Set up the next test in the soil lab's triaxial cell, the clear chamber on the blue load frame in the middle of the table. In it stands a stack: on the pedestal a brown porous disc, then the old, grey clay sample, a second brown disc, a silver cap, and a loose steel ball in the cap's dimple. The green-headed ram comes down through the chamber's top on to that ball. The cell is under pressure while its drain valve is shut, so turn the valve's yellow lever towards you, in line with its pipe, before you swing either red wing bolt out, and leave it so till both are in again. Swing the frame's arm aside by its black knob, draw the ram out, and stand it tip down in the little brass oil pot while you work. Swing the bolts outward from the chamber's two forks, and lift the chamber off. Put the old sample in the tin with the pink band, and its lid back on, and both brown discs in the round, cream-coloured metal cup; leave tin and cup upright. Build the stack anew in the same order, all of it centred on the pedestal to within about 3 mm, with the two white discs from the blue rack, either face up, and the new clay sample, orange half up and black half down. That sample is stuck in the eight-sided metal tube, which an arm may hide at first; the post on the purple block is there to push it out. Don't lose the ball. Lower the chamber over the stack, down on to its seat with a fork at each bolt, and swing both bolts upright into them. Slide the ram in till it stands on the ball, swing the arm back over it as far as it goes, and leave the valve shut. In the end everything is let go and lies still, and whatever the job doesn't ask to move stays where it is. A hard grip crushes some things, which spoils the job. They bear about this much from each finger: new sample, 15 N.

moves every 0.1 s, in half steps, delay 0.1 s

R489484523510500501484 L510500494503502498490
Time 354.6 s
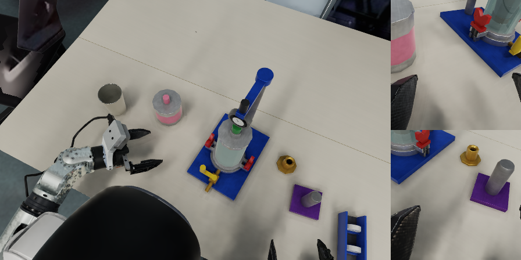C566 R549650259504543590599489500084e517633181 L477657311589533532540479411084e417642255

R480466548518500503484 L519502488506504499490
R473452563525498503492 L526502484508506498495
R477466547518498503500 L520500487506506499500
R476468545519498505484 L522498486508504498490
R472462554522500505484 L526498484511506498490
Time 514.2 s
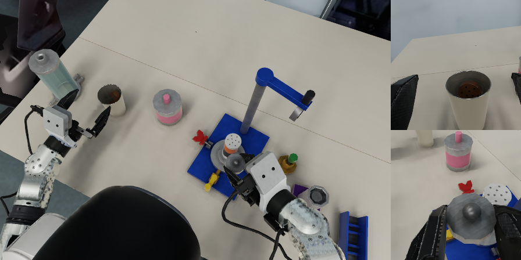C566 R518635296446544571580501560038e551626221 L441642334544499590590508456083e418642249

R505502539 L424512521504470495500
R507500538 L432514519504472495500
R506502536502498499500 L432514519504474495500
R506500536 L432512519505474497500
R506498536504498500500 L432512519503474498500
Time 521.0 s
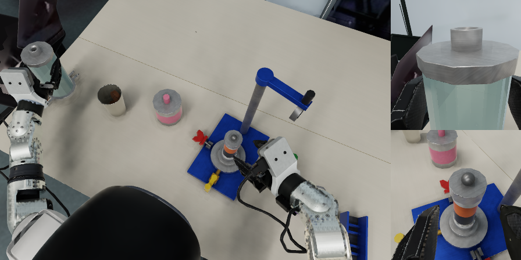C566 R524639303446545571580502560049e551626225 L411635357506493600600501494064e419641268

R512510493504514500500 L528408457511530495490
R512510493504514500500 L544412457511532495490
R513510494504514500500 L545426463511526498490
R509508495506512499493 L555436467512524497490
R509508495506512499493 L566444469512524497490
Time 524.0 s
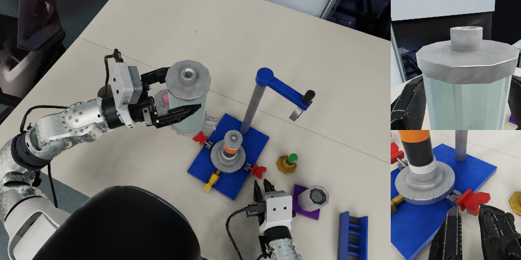C566 R537660291489534594599501511015e535640202 L500596311596490527528503404064e419624286

R506522487502512499500 L568486481497524495490
R506522487502512499500 L569504486495526496490
R504520488500510500500 L559504492500522496490
R501516490501508502495 L543510497501516494490
R499514491501506502495 L528512504503512493490
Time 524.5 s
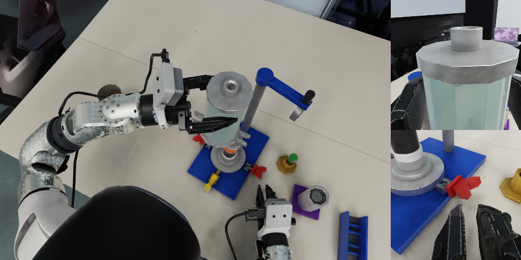C566 R539664289497532595600501503012e532641200 L515597306599492508508500400064e430624295

R499514491500506500500 L522506505502510492490
R498512492 L518496506503508489490
R496512493498504501500 L514490503504506488490
R496510493 L511484503504506488490
R496510493 L509482504504504488490
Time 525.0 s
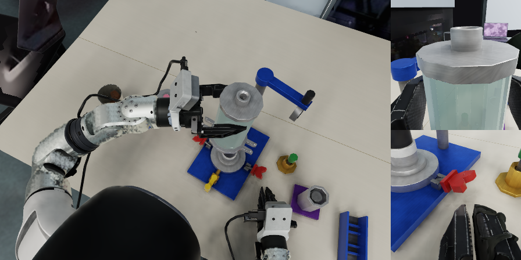C566 R540665288500531595600501499007e530642199 L519604306600493500500499400064e434628295

R496510493499502503500 L509482504504504488490
R496510493499504503500 L509480504504504488490
R494508494 L508480502504504488490
R494506494 L506474501504502488490
R492506495 L503468501504502488490
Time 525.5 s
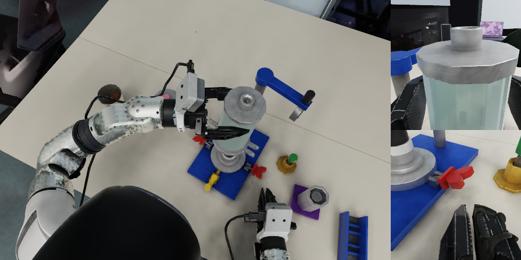C566 R540666288502531595600502497007e529642199 L521608306600493497497499400064e436629295

R492506495 L499466503504500488490
R493504497 L499466503504500488490
R497500499 L501466502504500488490
L499466503504500488490
L499472503504500491490
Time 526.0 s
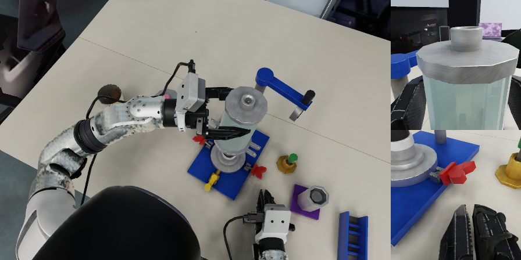C566 R540667287502532595600502497007e529642199 L522606306600492496496499400064e436629295

L499482503503500493490
L501490502
L500496500
hold
hold
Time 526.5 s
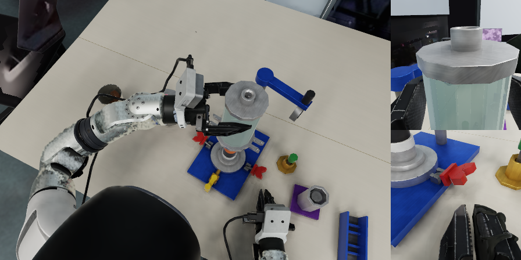C566 R540667287502531595600502497007e529642199 L521604306599488496496501400064e437629295

hold
L500524500
L500550500
L500570500
L501576502
L502572499
L502572499
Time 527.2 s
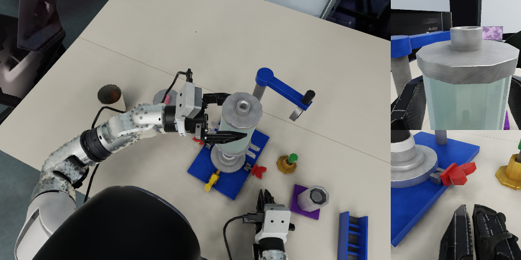C566 R540667287502531595600502497007e529642199 L521615307599487497497501400064e436634291

L501548497
L501544497
L501542494
L501550494
L501536494
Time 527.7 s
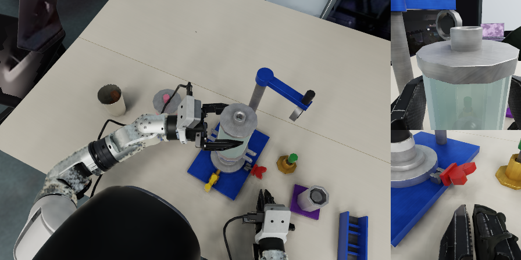C566 R540667287502531595600502497007e529642199 L521625307599487497497501400064e437639288

L500528493
L502524492
L502528492
L502526492
L500524493498502504490
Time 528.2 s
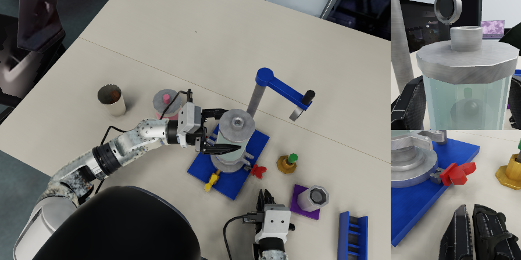C566 R540667287502531595600502497007e529642199 L521630307599487497497502400064e438641286

L502522492
L502522492
L502520492
L501514490
L501508490
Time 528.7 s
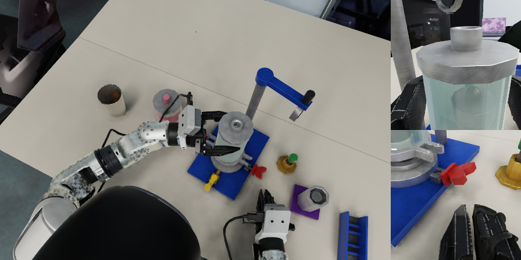C566 R540667287502531595600502497007e529642199 L521634308599488498498502400064e438642285

L503506489
L503506489
L501506490
L502504492
L501500494
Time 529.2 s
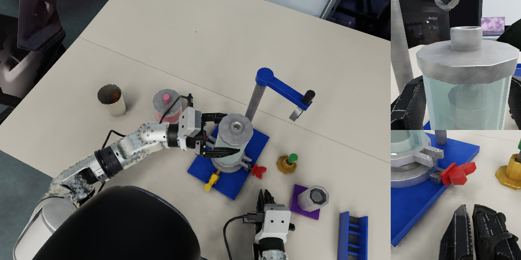C566 R540667287502531595600502497007e529642199 L521635307599489497497501400064e438642285

hold
hold
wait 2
L500506500
L500512500499498498490
L498518501
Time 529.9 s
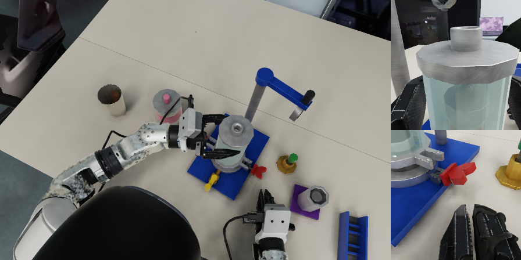C566 R540667287502531595600502497007e529642199 L521635306599489496497501400064e438642284

L499520503
L499520503
L500514500
L498508501
L500504500
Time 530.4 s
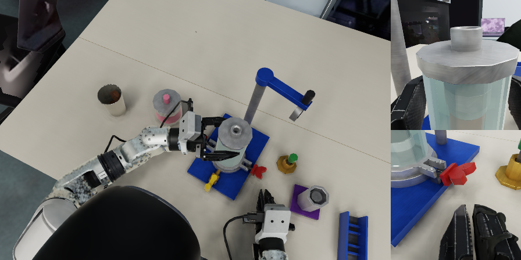C566 R540667287502531595600502497007e529642199 L521638307599488498498500400064e439644283

L500504500
L500504500
hold
hold
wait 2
L500502500500498500521
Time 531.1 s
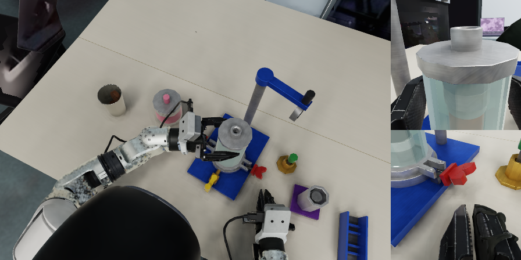C566 R540667287502531595600502497007e529642199 L521638306599488497497501400064e439644283

L500502500500498500521
L500506500498500501515
L498510501
L498510501
L498506501
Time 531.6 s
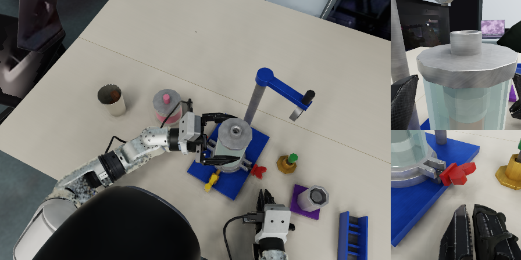C566 R540667287502531595600502497007e529642199 L521637306599486498498501400083e439644283

L498504501
hold
hold
hold
L482504502
L463506501
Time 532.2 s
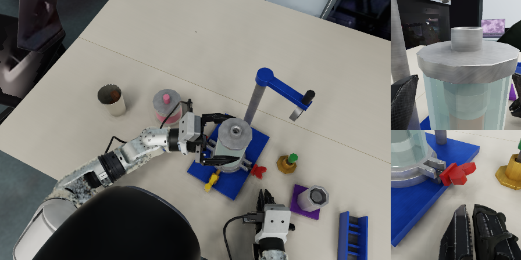C566 R540667287502531595600502497007e529642199 L521638306599487498498501400083e438644283

L452504502
L449496501
L450496503
L450496503
L456514508497488507485
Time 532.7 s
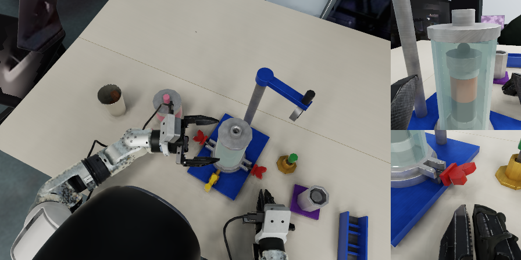C566 R540667287502531595600502497007e529642199 L510641307599489498498501400083e431643280

L460530515496476517485
L466544516494468525476
L467548515496468528483
L467548518496468528475
L467550518496468528483
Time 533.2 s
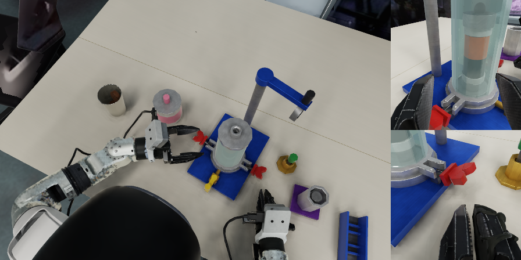C566 R540667287502531595600502497007e529642199 L502650310599505517517497401051e423641275

L468548517495470526475
L472542515496474524483
L477534512497480518491
L485520507499488510500
L487518506499490510486
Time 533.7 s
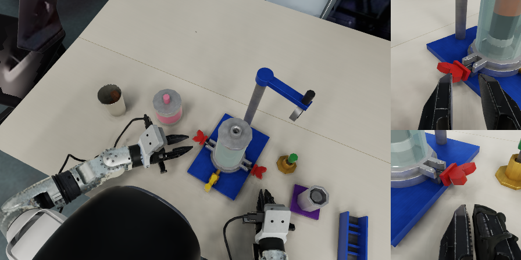C566 R540667287502531595600502497007e529642199 L497659313591522535536498407023e419639272

L487518506499490510486
L486520504499490510492
L488518503499490510500
L488516503498490508500
L489516502498492508500
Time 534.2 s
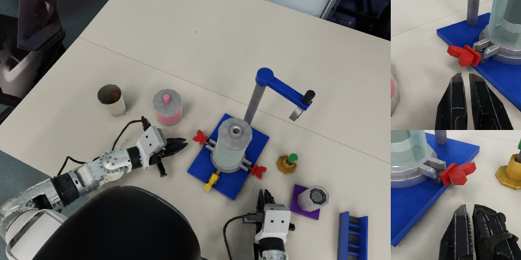C566 R540667287502531595600502497007e529642199 L494662314587528541543500410007e418639271

L489516502498492508500
L493512500499494506500
L496508498
L498504497
L500504496
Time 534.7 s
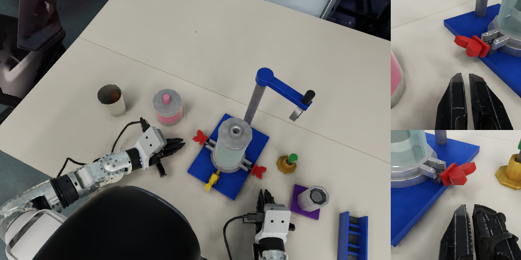C566 R540667287502531595600502497007e529642199 L493664315583532545547501412006e418639270

L500502496
L500504496
L498502497
hold
hold
hold
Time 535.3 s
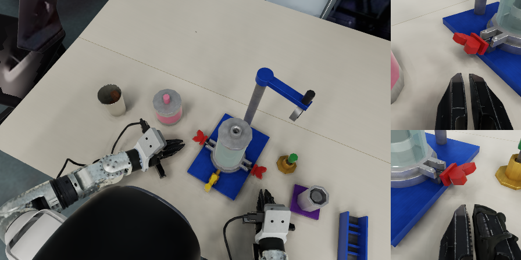C566 R540667287502531595600502497007e529642199 L493665315583532545547501412006e418639270

hold
R499504514 L512504509
R501508528 L526508515
R501516537 L531514521
R503524536 L530522519
R502520522 L519518512
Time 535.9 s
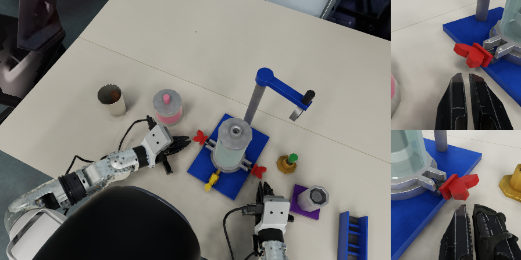C566 R540667293502530595600502498007e530643203 L497665318584531545547501412006e421641272

R502514508 L508512505
R498496501 L503494498
R493482504 L507480496
R490470506 L512470493
R488464507 L514466496
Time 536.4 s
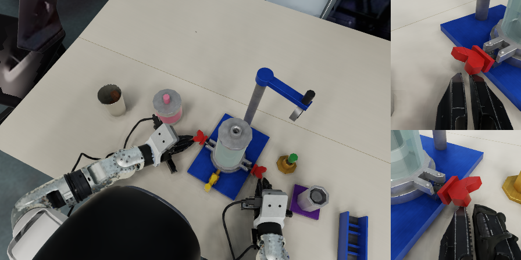C566 R540668295502533595600502497007e530644206 L499665318583533545547502412006e423642273

R486462511 L519464493
R483464515 L523462491
R480470517 L524466490
R475474517 L526470489
R473482514 L523480488
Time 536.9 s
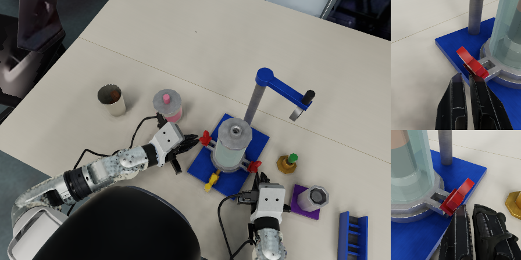C566 R537661297503532595600501497007e531644207 L503659316583533545547502412006e423641275

R477486512 L522488486
R478490511 L519492486
R482492509 L515492491
R487494506 L512494493
R493496504 L507496496
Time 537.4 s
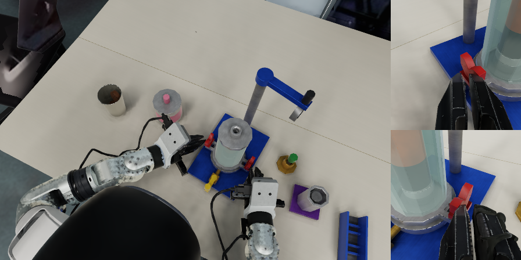C566 R534659299503532595600501496007e530645209 L506657315582533546548502412006e425642276

R495496503 L507496496
R495496503 L507496496
R494498501 L505496497
R497498502 L505496497
R497498502 L505496497
L503498498
L502498496
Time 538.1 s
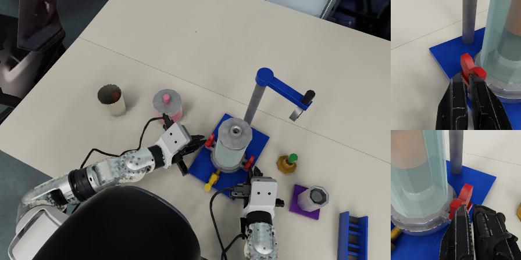C566 R533659299503532595600501496007e530645209 L506657315582533546548502413006e425642276

L502498496
L503498498
L503498498
hold
R503492486 L485492498
R512486474 L470484497
R525486480500514500505 L462486481502506496507
R540496492497532499505 L462498469505506497507
R547504500494544499509 L465506458505508497511
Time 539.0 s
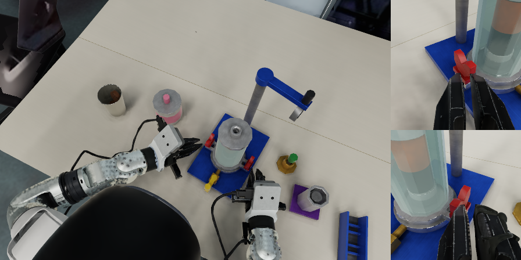C566 R534657297504531595600503494010e530645208 L502656310585531542544499410010e421640273

R549508500492544498506 L468502456509510495508
R549508500492544498509 L470504455509512495510
R553510498492546498506 L472506454507512496507
R551512499490546499509 L483506454508512498507
R552516496489546497506 L491510451508512498500
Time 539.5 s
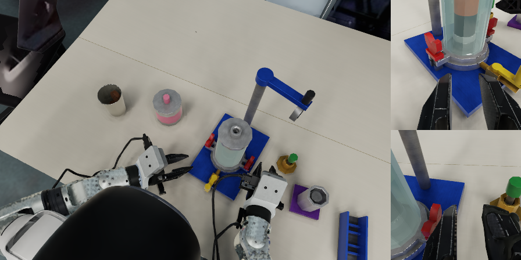C566 R541656299531532589594506465024e524648214 L497656299591525534535498406025e414637265

R551516495489542497509 L504512453505512497500
R544516492489538497506 L510516459503510498500
R538514493489532497500 L511520468503506501500
R531514493491526496507 L507520472502506503500
R525512492491522496507 L505520478502504503500
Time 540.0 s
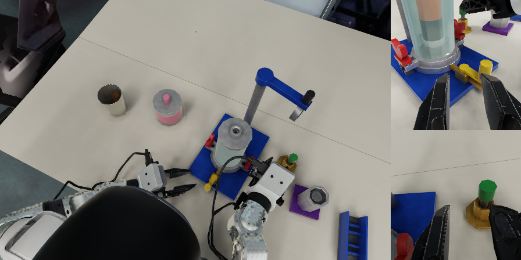C566 R549656300552535578582506442035e519650222 L499656289595518526526500404027e414638261

R521510492492518495500 L504518483
R519508493493516497500 L503518486500502504500
R519510493493516497500 L502518487
R517508494493516497500 L502518487500502504500
R517506494493514497500 L501518486
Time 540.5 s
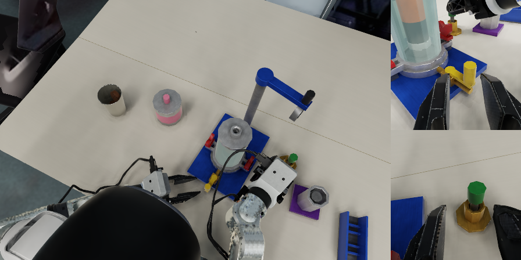C566 R552657300560537571575505434040e518650225 L501657286596516522523500403027e415640261

R515506493495510496500 L498518492
R509506492495506496500 L495516496500498507500
R507506493495504496500 L494516499500498507500
R505506492495504496500 L494514499500498507500
R505506492495504496500 L494514499
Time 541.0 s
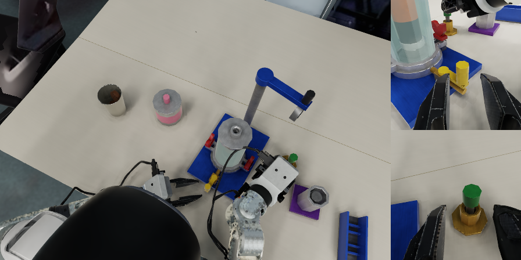C566 R553657300563537568572504431040e517650227 L502657284596516521521501402027e416640260

R504504495 L493514500
R501504497 L494512501
R501504497 L496508500
L497506499
L497504499
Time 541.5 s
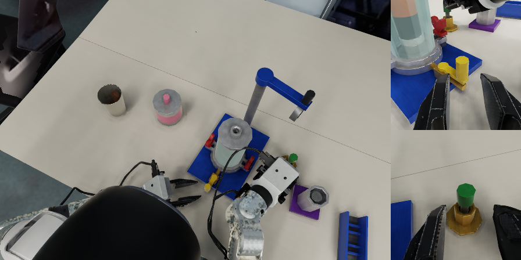C566 R554657300565537566571502430040e517650227 L501659284596518522522501402027e416640260

hold
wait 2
R509506511
R516510518
R519510523
R514504515
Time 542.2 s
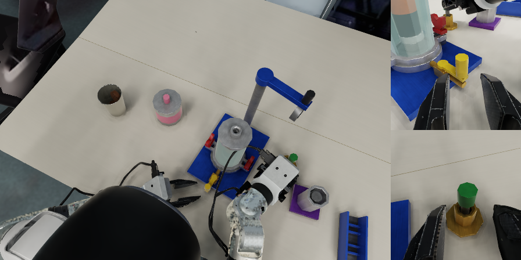C566 R555659301565538566571501429040e518649228 L501659284596519522522501402027e416640260

R511502514503498501492
R511500514503498501492
R512500516
R512500516
R510500517
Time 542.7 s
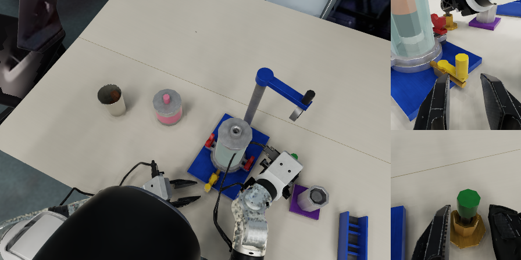C566 R558661303565539565571501429032e519649230 L501659284596519522522501402027e416640260

R509500515
R507498512
R504496507
R503492505
R501492506
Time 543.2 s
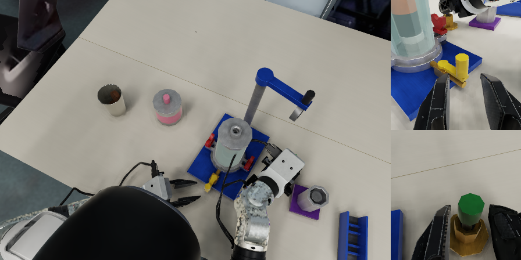C566 R559662305565539565571501429032e520648231 L501659284596519522522501402027e416640260

R501492506
R501492506
R500492504
R501494502
hold
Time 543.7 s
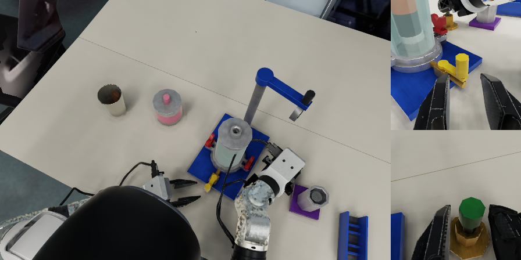C566 R559662305565538566571501430032e520648231 L501659284596519522522501402027e416640260

hold
hold
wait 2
R498500501500498500494
R500502500500498500494
R500502500500500500487
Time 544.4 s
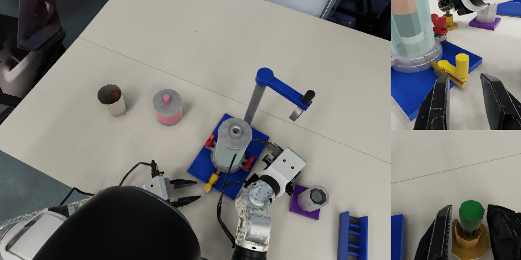C566 R559661305564538567571502430028e520648231 L501659284596519522522501402027e416640260

R498502501500500500487
R498502501500500500487
R500502500500500500490
R500502500500500500494
R500482500500500500494
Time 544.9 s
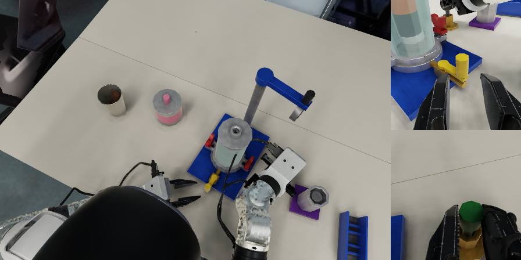C566 R559661306564537567572502430019e520648232 L501659284596519522522501402027e416640260

R500462500500500500494
R499446498500500500504
R501440497
R486444497498486501500
R472446496498472501500
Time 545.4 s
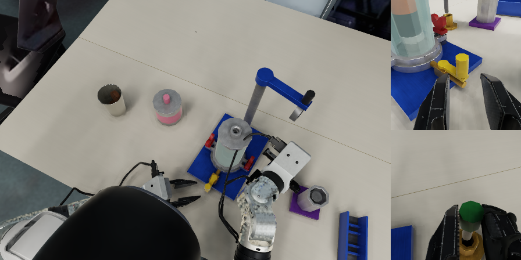C566 R559652306563537568573501431019e522647233 L501659284596519522522501402027e416640260

R462446495500460500500
R454444498501456502500
R454446498501454502500
R452446499501454502500
R455448495500454500500
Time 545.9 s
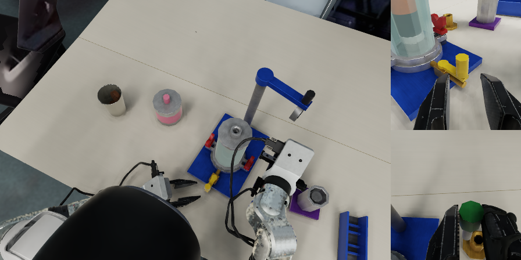C566 R551640306542537583589501454019e527645234 L501659284596519522522501402027e416640260

R455450495500454500500
R456452494500456500500
R455452495498456501500
R455450492498456501500
R457454491498454501500e551456506
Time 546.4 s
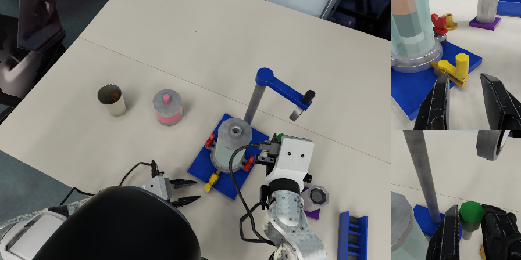C566 R541628306513536593599501486019e534639238 L501659284596519522522501402027e416640260

R457458491497454502500
R458456493498456504500
R452450494499454506500
R458452493498456504500
R458458497499456503500e543442486
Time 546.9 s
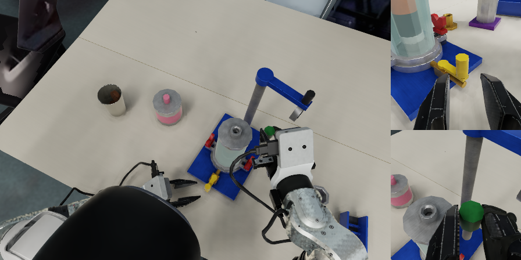C566 R531617305482536591598499520019e544629239 L501659284596519522522501402027e416640260

R461466501499456503500e542444477
R466480514501460502500
R464488522502462503500
R484496519501476502500
R494500518501484502500
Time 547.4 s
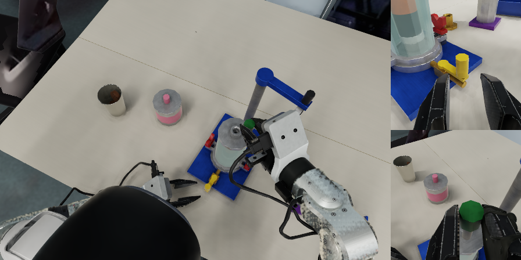C566 R521613306453537580586501551019e551619237 L501659284596519522522501402027e416640260

R498502515502488503500
R502500515504490502500
R504498514506492501500
R504496514504492500500
R502494515503492501500
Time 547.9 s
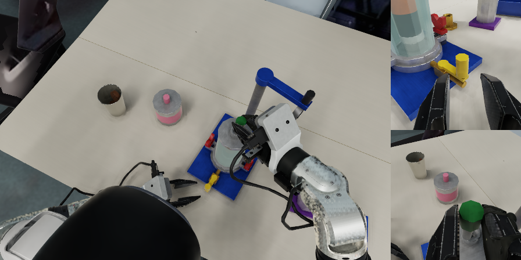C566 R518616309443538573579501561019e551618238 L501659284596519522522501402027e416640260

R504494514504494502500
R509494511
R509488506
R510488505
R509488504
